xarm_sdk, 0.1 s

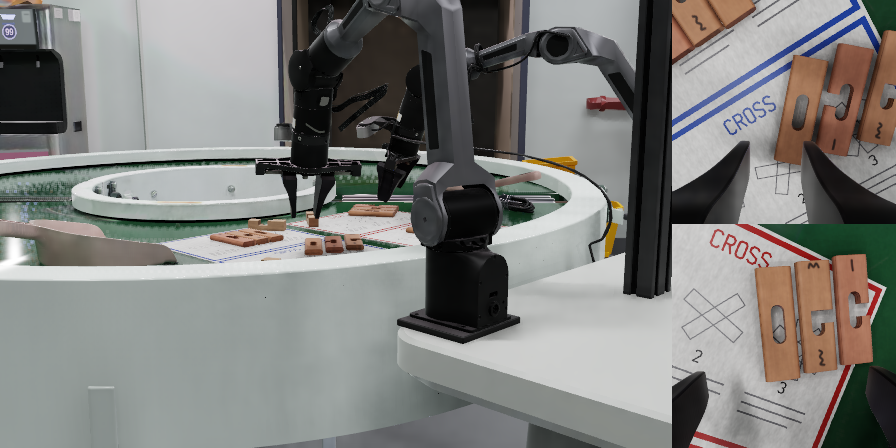R 489 -116 62, 34 4 -94, 46 -88 13, 99. L 368 211 73, 22 -9 -97, -53 -84 -5, 32. Camera -602 1057 288, 72 -67 -18, -69 -73 -1
right.set_servo_cartesian([488.8, -115.8, 61.9, 172.3, -18.6, 30.0])
right.set_gripper_position(844)
left.set_servo_cartesian([367.6, 210.6, 72.7, -177.2, -13.5, -33.0])
left.set_gripper_position(274)

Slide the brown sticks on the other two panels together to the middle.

right.set_servo_cartesian([506.8, -118.0, 69.4, 172.2, -20.7, 31.5])
right.set_gripper_position(848)
left.set_servo_cartesian([348.4, 205.0, 64.5, -178.9, -10.6, -36.7])
left.set_gripper_position(263)
